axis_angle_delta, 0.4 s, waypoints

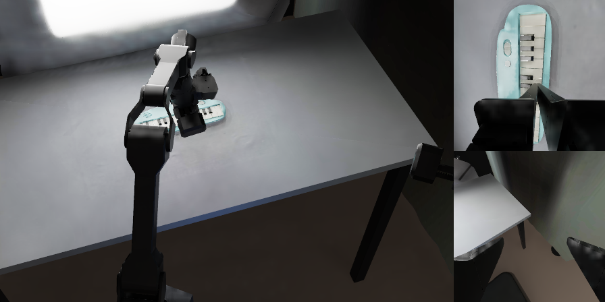R 350 -246 288, 77 0 -64, 1 -100 2, 85. L 484 369 52, 23 4 -97, -76 -62 -21, 0. Camera -369 -62 1094, 58 22 -78, 35 -94 0

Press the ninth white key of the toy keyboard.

right position: 0.0 0.0 0.0
left position: 0.0 0.0 -2.2; rotation: -0.01 0.03 -1.00 0.6
